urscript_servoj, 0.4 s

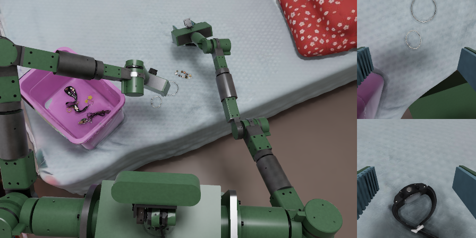R joints 157 -105 -90 -26 7 40 -15, 838 -32 98, 75 32 -58, 39 -92 -1, 75. L joints -37 88 36 -104 -110 47 -67, 480 73 190, 23 -10 -97, -35 -94 1, 86. Camera -42 -31 1237, 36 0 -93, 4 -100 2
servoj([2.7434, -1.8299, -1.5778, -0.4477, 0.1220, 0.6935, -0.2534]) # right
rq_move(33) # right
servoj([-0.6482, 1.5346, 0.6273, -1.8134, -1.9171, 0.8272, -1.1755]) # left
rq_move(0) # left

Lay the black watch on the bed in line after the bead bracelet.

servoj([2.7305, -1.8306, -1.5824, -0.4268, 0.1232, 0.6531, -0.2622]) # right
rq_move(27) # right
servoj([-0.6493, 1.5353, 0.6299, -1.8108, -1.9120, 0.8233, -1.1797]) # left
